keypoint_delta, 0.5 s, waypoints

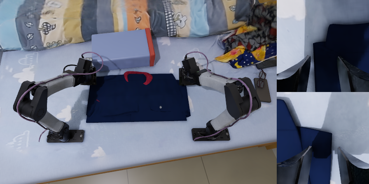R 270 945 533, 0 84 55, 100 -1 2, 43. L -311 942 540, 1 82 57, 100 -1 -1, 45. Camera 983, -2 90 44, 100 2 0

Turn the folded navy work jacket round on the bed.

R503512497543504494457506492 L495515496453509489542508487
